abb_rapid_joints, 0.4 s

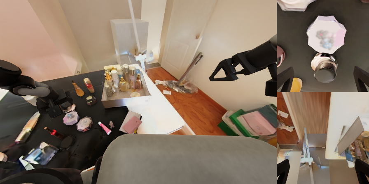R joints -67 114 -40 -143 -75 -59 4, 350 -250 313, 42 19 -89, -41 91 0, 89. L joints -96 80 -110 -83 -35 -44 -33, 326 462 112, 9 8 -99, -66 75 0, 82. Torso joints 582. Base. Camera 62 60 508, 70 1 -71, 2 -100 1
T_ROB_R: MoveAbsJ [-67.1,113.6,-39.8,-143.1,-75.0,-59.3,3.9], vmax, fine, tool0;
T_ROB_R: g_MoveTo 89.2;
T_ROB_L: MoveAbsJ [-96.4,80.3,-110.2,-82.7,-35.1,-43.9,-32.8], vmax, fine, tool0;
T_ROB_L: g_MoveTo 81.8;
Set_torso [582.3];
Set_base [0.0,0.0,0.0];

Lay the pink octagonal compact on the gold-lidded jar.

T_ROB_L: MoveAbsJ [-92.3,78.6,-110.3,-80.0,-34.2,-44.8,-30.6], vmax, fine, tool0;
T_ROB_L: g_MoveTo 90.0;
